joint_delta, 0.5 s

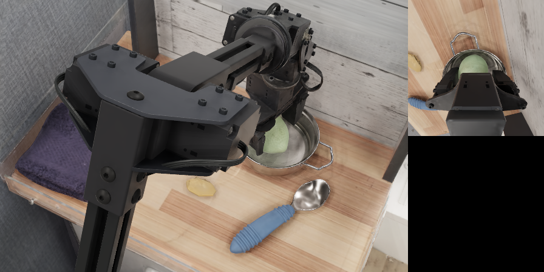R joints 0 31 1 0 58 -73, 383 -4 32, 2 -1 -100, 95 -31 2, 56. Camera -7 -115 606, 50 26 -83, 46 -89 0

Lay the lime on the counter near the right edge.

R500501502500499500476
